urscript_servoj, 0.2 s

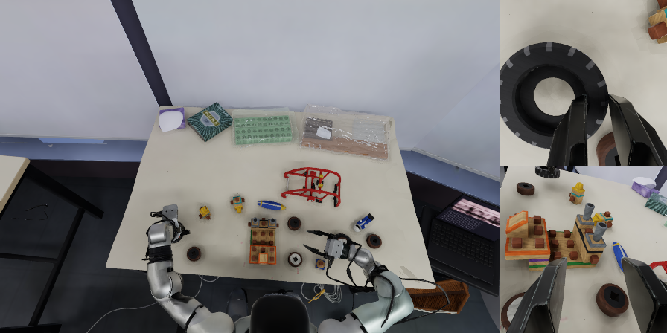R joints -80 -77 127 10 78 -64 35, 282 -123 136, 34 91 -22, 92 -28 28, 42. L joints -63 70 -32 41 -69 81 -8, 312 331 64, 31 -4 -95, 19 -98 11, 16. Camera 71 60 1021, 48 2 -88, 4 -100 0
servoj([-1.4044, -1.3394, 2.2206, 0.1780, 1.3581, -1.1150, 0.6083]) # right
rq_move(123) # right
servoj([-1.1017, 1.2149, -0.5595, 0.7216, -1.2017, 1.4085, -0.1424]) # left
rq_move(205) # left

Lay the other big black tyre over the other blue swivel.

servoj([-1.3765, -1.0570, 2.0485, 0.3303, 1.7075, -0.9619, 0.9426]) # right
rq_move(124) # right
servoj([-0.7825, 1.3970, -0.3513, 0.3640, -1.4610, 1.2698, -0.2923]) # left
rq_move(255) # left
